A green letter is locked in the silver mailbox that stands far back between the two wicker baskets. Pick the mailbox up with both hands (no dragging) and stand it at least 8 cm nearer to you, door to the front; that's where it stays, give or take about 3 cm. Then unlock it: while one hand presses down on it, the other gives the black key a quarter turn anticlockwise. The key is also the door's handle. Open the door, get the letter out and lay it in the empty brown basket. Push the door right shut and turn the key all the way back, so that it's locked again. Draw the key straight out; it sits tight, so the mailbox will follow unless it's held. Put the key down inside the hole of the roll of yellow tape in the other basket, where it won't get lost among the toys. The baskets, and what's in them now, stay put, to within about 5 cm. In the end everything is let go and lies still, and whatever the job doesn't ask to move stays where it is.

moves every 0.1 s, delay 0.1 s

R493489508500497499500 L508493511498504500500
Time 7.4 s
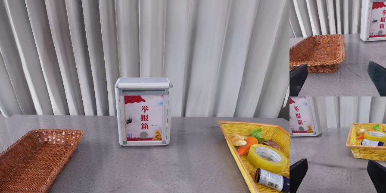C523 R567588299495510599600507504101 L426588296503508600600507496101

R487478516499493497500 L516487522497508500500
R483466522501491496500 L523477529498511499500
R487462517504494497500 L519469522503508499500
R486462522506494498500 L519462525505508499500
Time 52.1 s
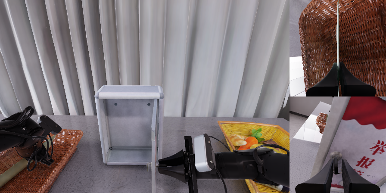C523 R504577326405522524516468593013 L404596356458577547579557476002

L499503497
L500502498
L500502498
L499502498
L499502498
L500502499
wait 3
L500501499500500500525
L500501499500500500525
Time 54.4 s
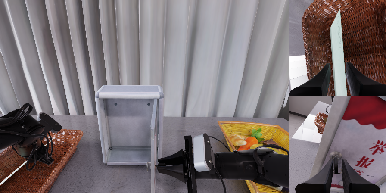C523 R502576327407522528520468592013 L407592353457577547578558476025

R473502509500523500490 L516480485498497490500
R476503510500524499490 L519487488498497483500
R477502511501523499490 L521495491498497479500
R478502513501523498490 L522500494498496476500
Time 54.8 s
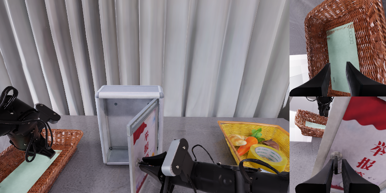C523 R492577330417522551543468584013 L412584349465581547585548479025

R479500513502523498490 L522502496498496475500
R478499514502522498490 L524500497499497474500
R475497516504521497490 L526498498499498473500
R475496518505520496490 L527496499499498473500
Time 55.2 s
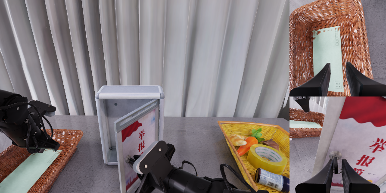C523 R486578335435524572565470570013 L419583348485588545595525483025

R475496520506521496490 L529495500499498472500
R477495521507521494490 L530494500499498472500
R480494522508521494490 L532493500499499471500
R481494521508519492490 L533493500499499471500
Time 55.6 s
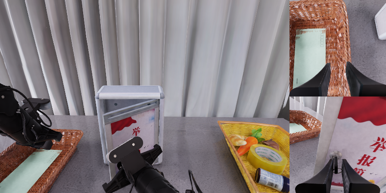C523 R479578343456525586583473550013 L426581347506589545599499487025

R482493522508519492490 L534492501499499470500
R483492523508518491490 L536491501499499470500
R484491525508517491490 L537491501499499469500
R486490526508517491490 L538490501499499469500
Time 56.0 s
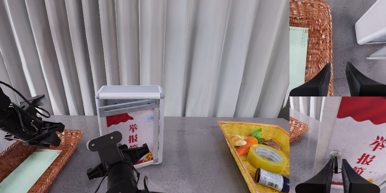C523 R475578352483525595593473524013 L433578347528585546596474490025

R486489527508516490490 L538491500498498468500
R488489527508513490490 L539489500498498467500
R490489527508511489490 L539487501498498467500
R491488520509504496490 L537484503499497467500
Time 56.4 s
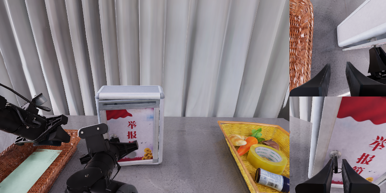C523 R473578361508525597595470500013 L443576347548575546586450493025

R492489511507499505490 L534483504499497469500
R493490505505496510490 L528485504500497474500
R493490504505495510490 L525485503500498476500
R493489504505494509490 L522486503500499478500
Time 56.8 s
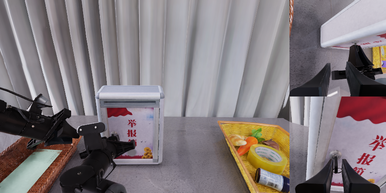C523 R473578363514522597597475492013 L450573347561563547573432496025

R493489505505494508490 L521486503499499479500
R493489505505493506490 L519487503499499480500
R494488505505493505490 L518488503499499481500
R494488505505493503490 L516489502499500483500
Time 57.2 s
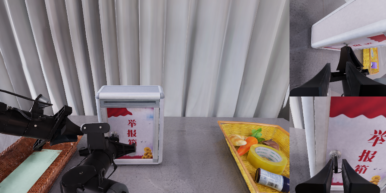C523 R473578363511523597599487492013 L454571348567556548566425497025

R494488505506494508490 L514490502499500485500
R493488505506494514490 L512491502499500487500
R493488505506494518490 L511492501499500488500
R493488505507493519490 L511493501499500488500
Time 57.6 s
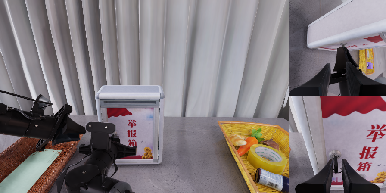C523 R474579363508525596600503491013 L455570348569554549563422497025

R493488505507493519490 L511493501499500488500
R494489505508494519490 L510492502499500490500
R494488506509494517490 L508492502499500492500
R495488507510494516490 L506494502499500493500
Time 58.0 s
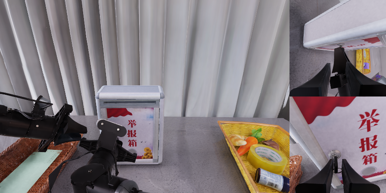C523 R474579363502528596594533489013 L456569348571550549559419497025

R495489507510494515490 L504495501500500495500
R496489507510494515490 L503497500500501497500
R496489507510494515490 L502499499
R496489507510494514490
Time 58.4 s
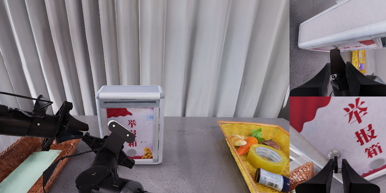C523 R475579363496527596580558488013 L457568349573547549555416498025

R497489506510494514490
R497489506510494514490
R497489506510495515490
R497489506510495515490
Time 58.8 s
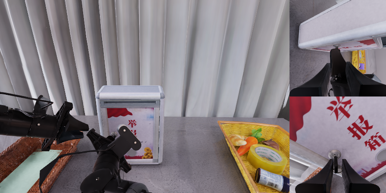C523 R475579363490523597562578487013 L458568349574547549555416498025

R497490505509495514490
R497490504509494514490
R497490504509494514490
R497491503509494514490
